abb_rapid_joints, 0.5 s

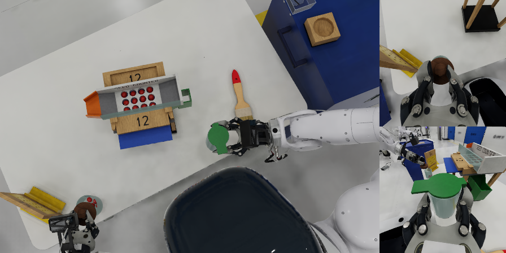R joints -6 -13 -33 -116 -40 -7 -37, 319 -130 230, 45 88 -11, 89 -46 -1, 63. L joints 43 -1 -1 -124 20 21 13, 342 295 138, 76 -31 -57, -38 -93 0, 28. Camera 195 26 1299, 17 -11 -98, -52 -85 0
T_ROB_R: MoveAbsJ [-5.7,-12.6,-33.3,-115.8,-40.5,-7.3,-36.9], vmax, fine, tool0;
T_ROB_R: g_MoveTo 63.4;
T_ROB_L: MoveAbsJ [43.0,-0.8,-0.7,-123.6,19.6,20.5,12.6], vmax, fine, tool0;
T_ROB_L: g_MoveTo 28.0;

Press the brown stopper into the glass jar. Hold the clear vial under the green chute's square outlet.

T_ROB_R: MoveAbsJ [-4.5,-18.8,-32.6,-112.3,-42.6,-12.5,-36.9], vmax, fine, tool0;
T_ROB_R: g_MoveTo 21.9;
T_ROB_L: g_MoveTo 0.0;
